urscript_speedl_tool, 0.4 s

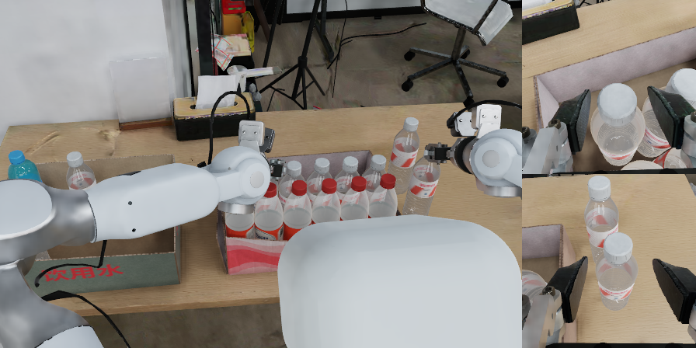R 380 735 875, 0 61 79, 100 0 -1, 53. L 11 762 863, 15 60 78, 98 0 -19, 47. Camera 986, 0 67 74, 100 0 0

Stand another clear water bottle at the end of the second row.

speedl(in_tool([0.000, 0.000, 0.000, 0.00, 0.00, 0.00]), a=5) # right
rq_move(116) # right
speedl(in_tool([0.027, -0.014, -0.049, 0.00, -0.01, -0.01]), a=5) # left
rq_move(117) # left
